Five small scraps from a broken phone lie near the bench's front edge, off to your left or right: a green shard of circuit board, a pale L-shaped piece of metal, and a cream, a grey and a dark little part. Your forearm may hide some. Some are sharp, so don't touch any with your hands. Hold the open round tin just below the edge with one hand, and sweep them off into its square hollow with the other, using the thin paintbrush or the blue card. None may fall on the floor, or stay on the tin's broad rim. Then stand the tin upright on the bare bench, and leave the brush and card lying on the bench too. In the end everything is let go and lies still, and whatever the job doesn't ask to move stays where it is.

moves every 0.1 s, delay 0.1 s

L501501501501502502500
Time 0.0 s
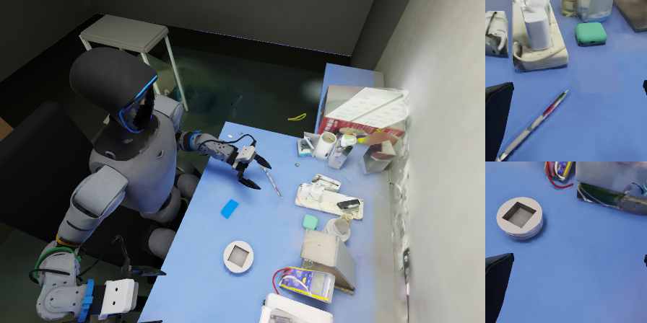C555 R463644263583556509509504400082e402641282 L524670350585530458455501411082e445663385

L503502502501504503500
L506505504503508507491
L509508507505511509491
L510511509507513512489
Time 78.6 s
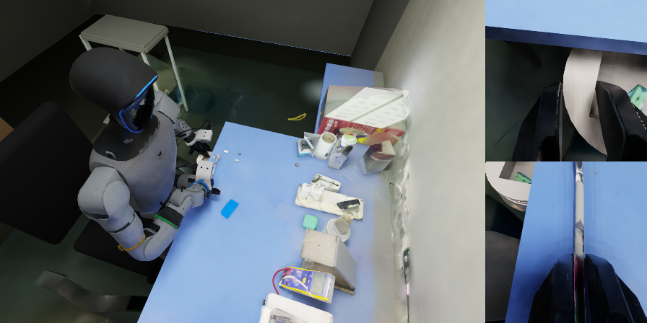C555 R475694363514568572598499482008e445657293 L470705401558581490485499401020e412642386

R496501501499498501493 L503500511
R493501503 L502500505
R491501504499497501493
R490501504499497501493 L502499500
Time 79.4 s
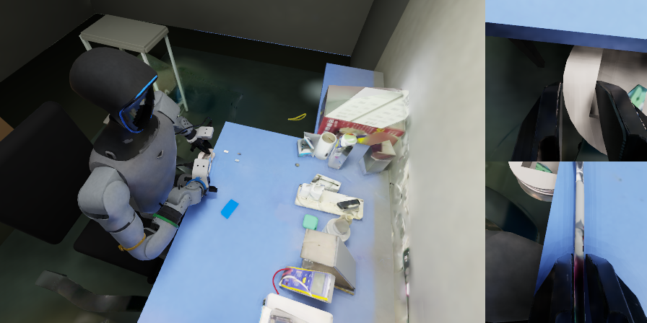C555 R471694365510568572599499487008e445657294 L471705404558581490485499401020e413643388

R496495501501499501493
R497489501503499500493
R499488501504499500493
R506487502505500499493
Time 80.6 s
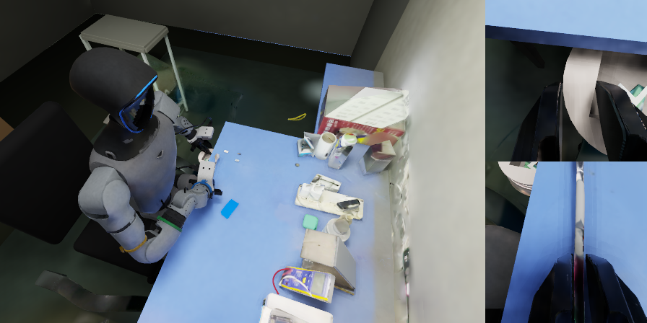C555 R477692361509568573599502486008e448655292 L471705404558581490485499401020e413643388

R522488505505501496493 L499501497
R523488505505501497493 L499501497
R523487505505500497493 L498501496
R523487505506501496493 L498501497
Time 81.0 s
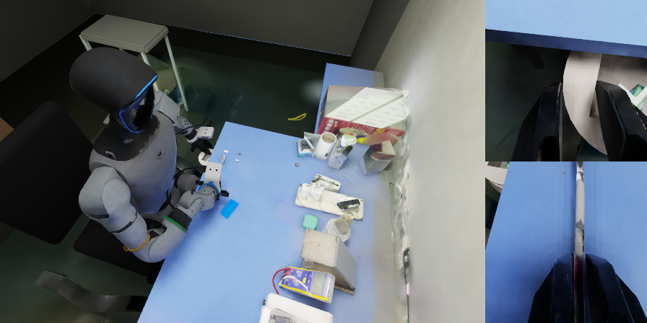C555 R483692360509568572599503484008e451654292 L471705403558580490485498401020e413643388

R518487506506500496493 L498501497
R518487507505500496493 L498501498
R520487506505500496493 L498501498
R523488505505501496493 L497502497
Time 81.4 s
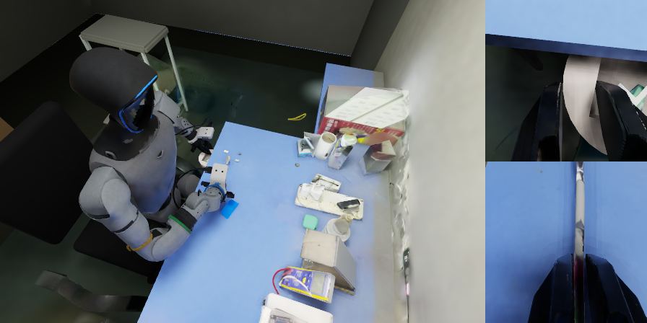C555 R487692359510568572599503484008e453653293 L472705402559580490485498401020e412643387

R524488505505501496493 L497502497
R524488505505501496493 L498501497
R524488505505501496493 L499500497
R524488505505500496493 L498501497
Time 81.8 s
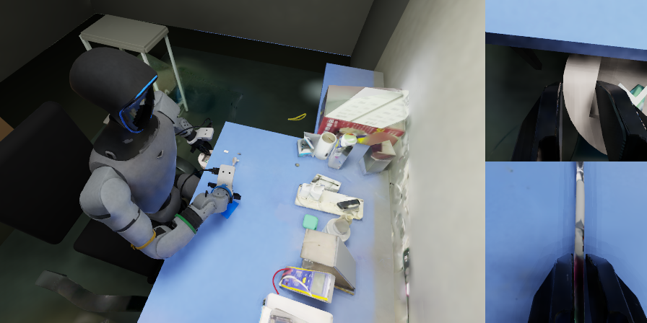C555 R493693357511568572598503482008e456652294 L471705401559580490486498401020e412643387

R520487506505500496493 L498501498
R517491506505500496493 L498501499
R517495506505500496493
R518498507505500495493
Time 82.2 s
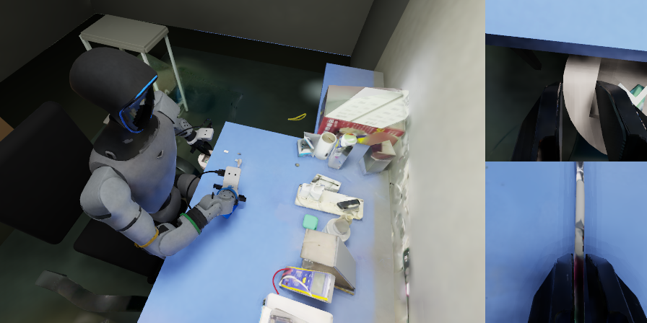C555 R497694357511568573598504482008e458651295 L471705401559580490486498401020e412643387

R516497505504500495493
R512499504502501496493
R509503502
R506503501497501498493
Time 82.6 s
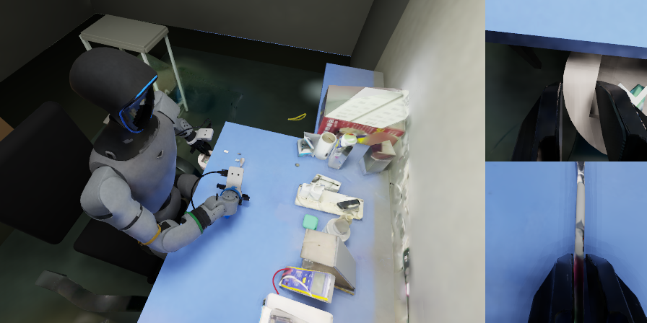C555 R499694359512565575599502483008e460651297 L471705401558581490485498401020e412643387

R504501499494501499493
R498501498494501500493
R493501500496501499493
R489500502
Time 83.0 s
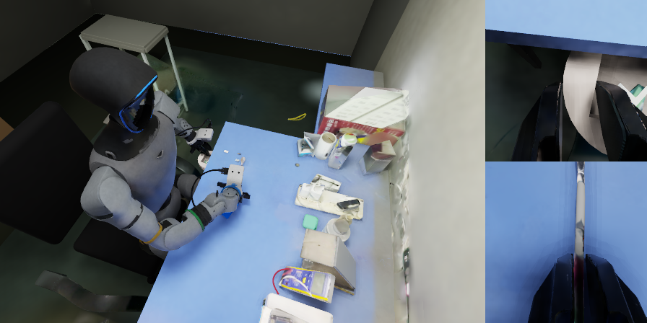C555 R499694360513567573598500482008e460651298 L471705401558581490485498401020e412643387

R486500503
R484500503
R489500502
R489500503e490506501
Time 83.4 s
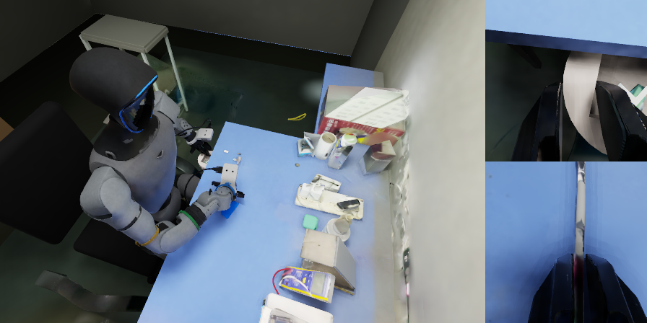C555 R494694360514568572598500482008e456653297 L471705401558581490485498401020e412643387

R487501503e489507502
R485501503
R489500502
R490500502
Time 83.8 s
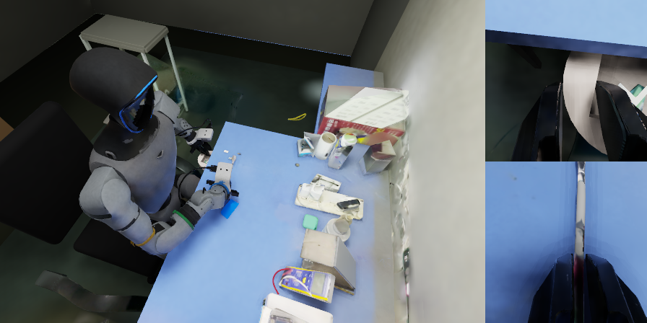C555 R489694362514568572598500482008e453655297 L471705401558581490485498401020e412643387

R489501502499499500493
R488501503
R490500502500498500493
R490500501
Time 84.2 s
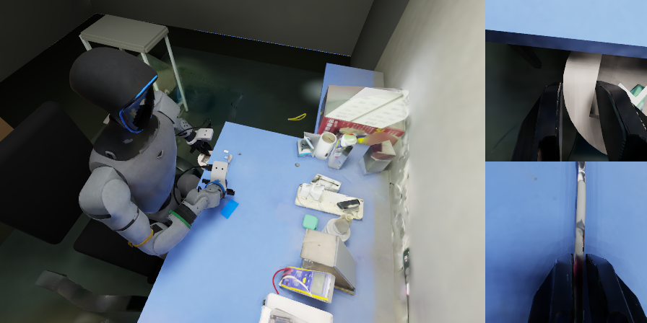C555 R486694363513568572599499483008e451655296 L471705401558581490485498401020e412643387

R490500501500498500493
R491500502
R492501502
R492501502500499500493
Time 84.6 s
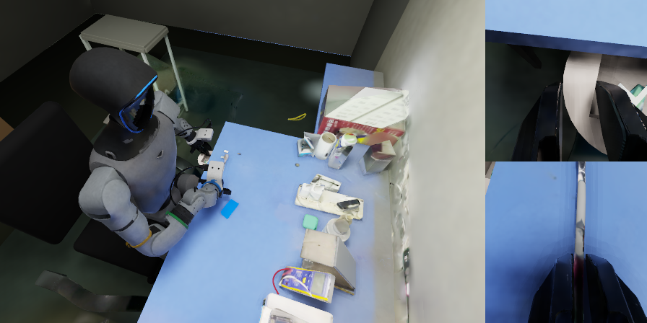C555 R483694363512568572599499485008e450656296 L471705401558581490485498401020e412643387

R493500501
R494500501499498501493
R495500501
R495501500
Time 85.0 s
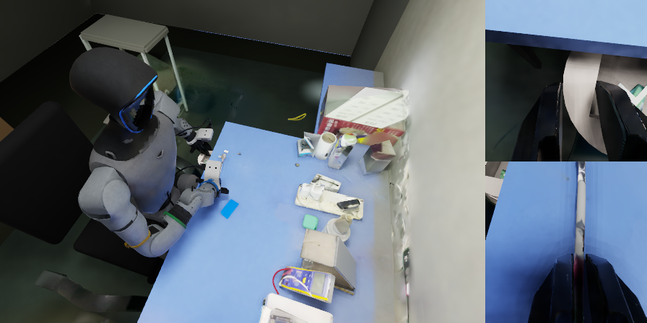C555 R481694363510568572599500486008e449656296 L471705401558581490485498401020e412643387

R494501500
R494501501500499500493
R495501501
R495501501
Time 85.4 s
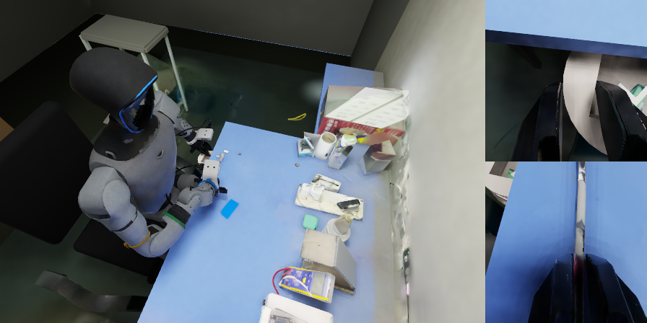C555 R479694364510568572599500487008e449656296 L471705401558581490485498401020e412643387

R495500501
R494501500500499500493
R495501500
R495500500
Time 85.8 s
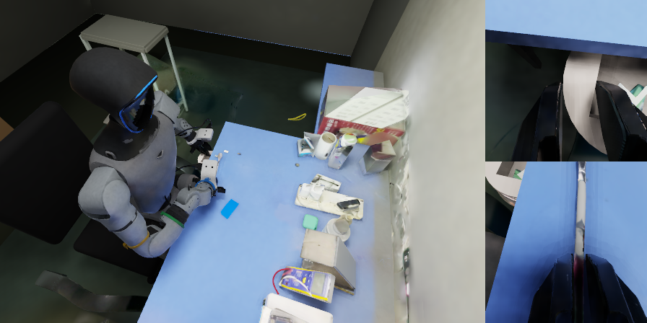C555 R477694364509568573599499488008e448656295 L471705401558581490485498401020e412643387

R495500501500499500493
R495501501
R498501500
hold
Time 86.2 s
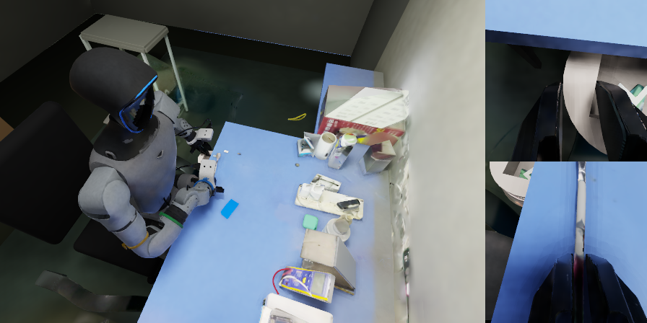C555 R476694364509568573599499489008e447657295 L471705401558581490485498401020e412643387

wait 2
L500500503
L500500507
R495500501500499500493 L500500507
R491500502500498500493 L501500505
R489501503 L501500501
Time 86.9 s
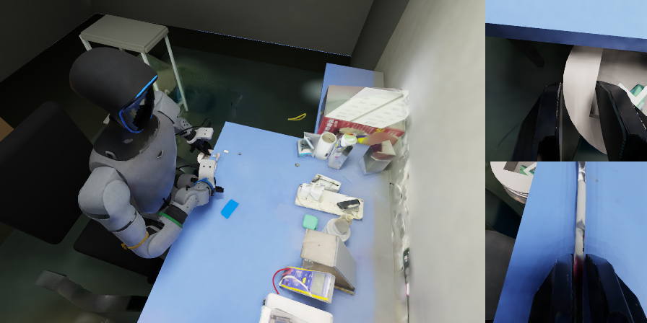C555 R475694364508568573599499490008e447657295 L470705403558581491485499401020e412643387

R489501503500498500493 L501500501
R489501503499497501493
R489501503499497501493
R492501502
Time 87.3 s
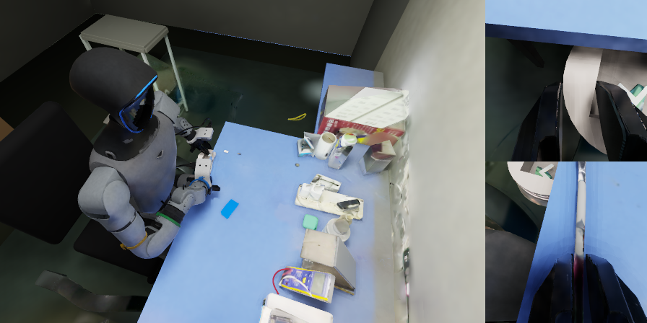C555 R472694366506568573600499492008e446657295 L471705403558581490485499401020e412643387

R494501501
R497496500501500500493
R498492500503500500493
R503486502504499500493
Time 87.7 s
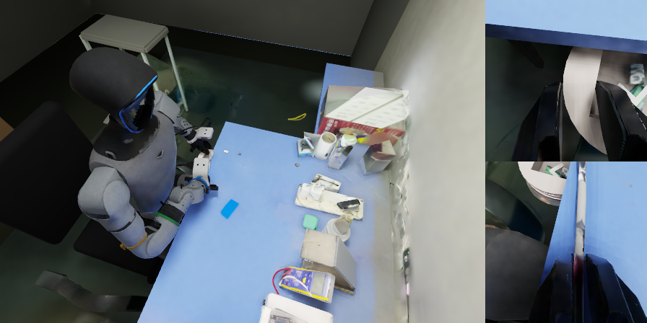C555 R470694365505569572600500493008e446657295 L471705403558581490485499401020e412643387

R508483504506499499493
R512480506507500498493
R512479508508500497493
R515480511507499496493 L501500501
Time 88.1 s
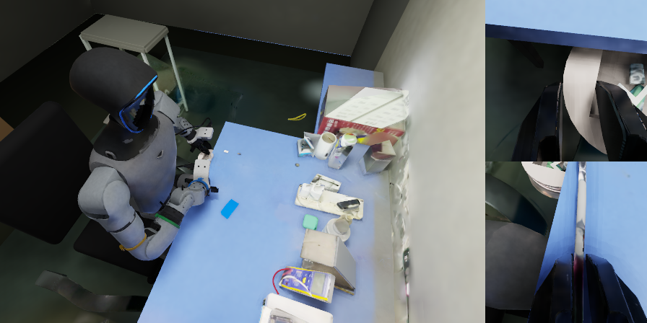C555 R471693364503569573600503493008e447656294 L471705403558581490485499401020e412643387

R519484511506498496493
R522487511505498497493 L501500502
R522489511505499497493
R521488512506499497493 L500500502
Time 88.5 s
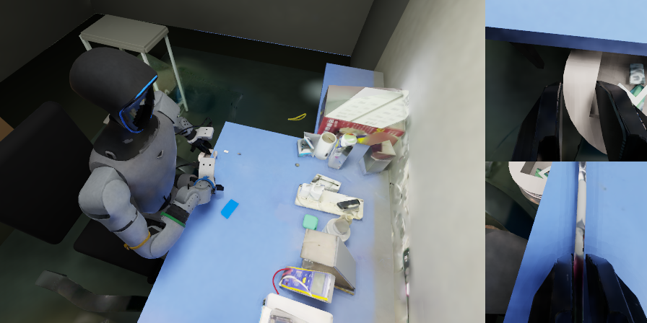C555 R476692365503568573600502494008e450655295 L471705403558581490485499401020e413643388

R521488511506499497493 L500500502
R520488511506499497493 L500500502
R520488511505499497493 L501500503
R521489511505498497493 L501500504
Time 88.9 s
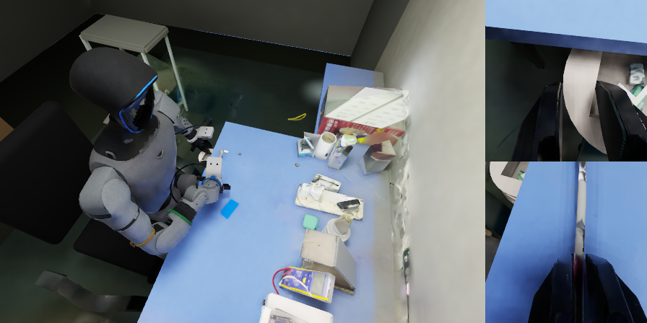C555 R482692366502568573600503495008e454654297 L471705404558581490485499401020e413643388

R522490511505498497493 L502500505
R522490511505499497493 L501501505
R521490511506499497493 L501501506
R519489511506499497493 L501500505
